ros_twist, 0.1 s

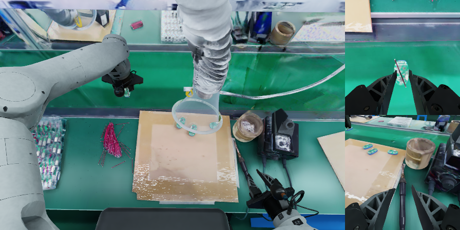R 186 -284 80, 76 23 -61, 29 -96 0, 37. L 511 183 38, 4 4 -100, 1 100 4, 25. Camera 110 -11 840, 35 1 -94, 2 -100 0

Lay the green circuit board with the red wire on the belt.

right_twist: {linear: {x: 0.000, y: 0.000, z: 0.000}, angular: {x: 0.00, y: 0.00, z: 0.00}}
right_gripper: {position: 0.038}
left_twist: {linear: {x: 0.063, y: 0.095, z: -0.065}, angular: {x: -0.02, y: 0.06, z: 0.91}}
left_gripper: {position: 0.019}
